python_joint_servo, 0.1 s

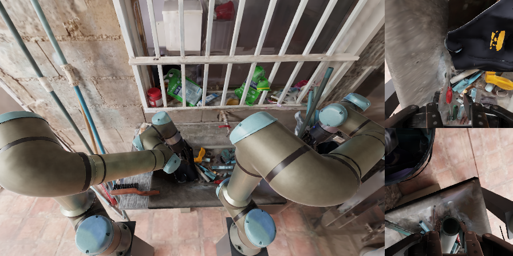R joints 27 -92 105 -89 -87 -131, 314 -581 519, -7 25 -97, -93 34 15, 29. L joints 42 -83 125 -143 -112 40, 351 -40 397, -16 -38 -91, 99 -2 -16, 39. Camera -116 -37 1223, 64 -3 -77, -4 -100 1
right.servo_j([0.479, -1.609, 1.830, -1.545, -1.515, -2.292])
right.gripper.move(0.029)
left.servo_j([0.735, -1.442, 2.179, -2.500, -1.961, 0.695])
left.gripper.move(0.039)

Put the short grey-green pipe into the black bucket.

right.servo_j([0.424, -1.623, 1.771, -1.672, -1.549, -2.311])
right.gripper.move(0.000)
left.servo_j([0.669, -1.349, 2.099, -2.517, -1.978, 0.629])
